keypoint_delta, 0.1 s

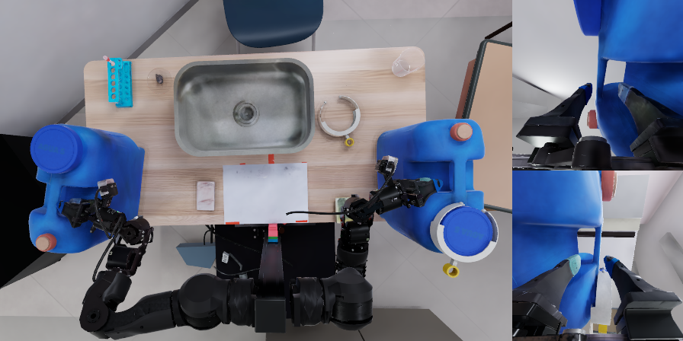R 394 847 -50, 94 5 33, 5 -100 1, 38. L -524 849 -105, -94 3 34, 3 100 0, 42. Camera 1214, -4 100 -3, 100 4 0

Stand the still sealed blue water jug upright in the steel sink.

R518500506500494500499502498 L519499493501507498500498500
